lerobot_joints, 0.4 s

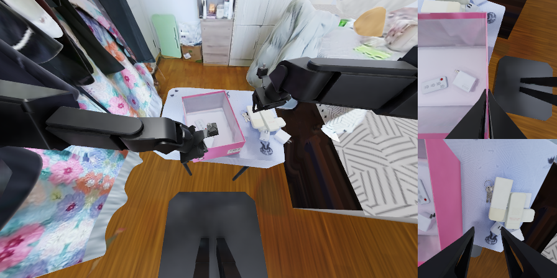R joints -78 43 93 -113 -86 -55 67, 547 -178 134, 21 5 -98, 27 -96 1, 47. L joints 69 -42 -105 128 62 13 -43, 387 37 95, 12 -55 -82, -98 -20 -1, 2. Torso joints 120. Base. Camera 220 24 472, 49 0 -87, 0 -100 0
{"right_j1.pos": -77.6, "right_j2.pos": 42.5, "right_j3.pos": 92.5, "right_j4.pos": -112.7, "right_j5.pos": -85.5, "right_j6.pos": -55.2, "right_j7.pos": 67.0, "right_grip.pos": 47, "left_j1.pos": 69.4, "left_j2.pos": -41.5, "left_j3.pos": -105.4, "left_j4.pos": 128.4, "left_j5.pos": 61.6, "left_j6.pos": 13.4, "left_j7.pos": -43.4, "left_grip.pos": 2, "t1.pos": 120.0, "forward.pos": 0.0, "left.pos": 0.0, "turn_left.pos": 0.0}

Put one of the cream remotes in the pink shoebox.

{"right_j1.pos": -75.2, "right_j2.pos": 48.8, "right_j3.pos": 92.4, "right_j4.pos": -112.8, "right_j5.pos": -85.4, "right_j6.pos": -50.5, "right_j7.pos": 64.3, "right_grip.pos": 48, "left_j1.pos": 69.4, "left_j2.pos": -41.6, "left_j3.pos": -105.4, "left_j4.pos": 128.5, "left_j5.pos": 61.6, "left_j6.pos": 13.4, "left_j7.pos": -43.3, "left_grip.pos": 0, "t1.pos": 120.0, "forward.pos": 0.0, "left.pos": 0.0, "turn_left.pos": 0.0}
